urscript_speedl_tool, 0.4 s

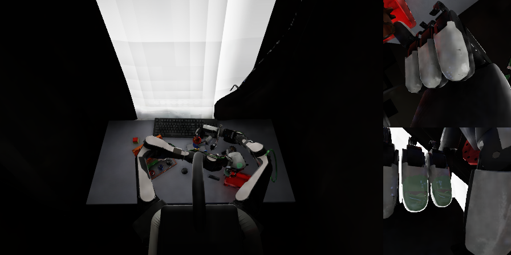R 34 1044 584, -74 -19 -65, 66 1 -75, 21, tips 38 93 75, 40 49 82, 18 74 8, 34 71 -5, 48 69 -18. L 238 1071 397, 22 85 -47, 90 1 43, 30, tips 29 -97 89, 32 -44 96, 16 -73 20, 28 -76 2, 48 -71 -4. Camera 1170, 0 83 55, 100 0 0

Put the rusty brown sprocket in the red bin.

speedl(in_tool([0.000, 0.000, 0.000, 0.00, 0.00, 0.00]), a=5) # right
rq_move(236) # right
set_thumb([0.000, 0.000, 0.000]) # right
set_index([0.000, 0.000, 0.000]) # right
set_middle([0.000, 0.000, 0.000]) # right
set_ring([0.000, 0.000, 0.000]) # right
set_little([0.000, 0.000, 0.000]) # right
speedl(in_tool([-0.011, 0.043, 0.089, 0.03, -0.02, 0.09]), a=5) # left
rq_move(213) # left
set_thumb([0.000, 0.000, 0.000]) # left
set_index([0.000, 0.000, 0.000]) # left
set_middle([0.000, 0.000, 0.000]) # left
set_ring([0.000, 0.000, 0.000]) # left
set_little([0.000, 0.000, 0.000]) # left
